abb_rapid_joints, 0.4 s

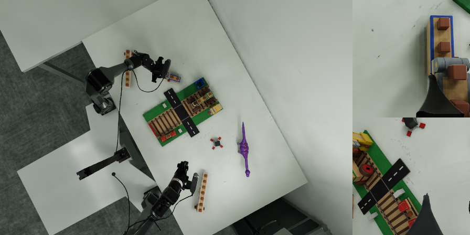R joints 21 61 -49 0 53 61, 241 -208 195, 46 18 -87, -53 -73 -43, 47. L joints 14 103 -59 -40 41 87, 381 294 52, 34 -34 -88, -71 -71 0, 31. Camera 294 -5 1331, 2 4 -100, 88 -47 0
T_ROB_R: MoveAbsJ [21.2,61.2,-48.7,-0.3,52.7,61.0], vmax, fine, tool0;
T_ROB_R: g_MoveTo 47.4;
T_ROB_L: MoveAbsJ [13.8,103.0,-59.2,-40.3,40.8,87.4], vmax, fine, tool0;
T_ROB_L: g_MoveTo 31.1;

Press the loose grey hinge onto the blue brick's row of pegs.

T_ROB_R: g_MoveTo 48.0;
T_ROB_L: MoveAbsJ [14.8,104.4,-57.6,-42.4,40.7,91.0], vmax, fine, tool0;
T_ROB_L: g_MoveTo 0.0;
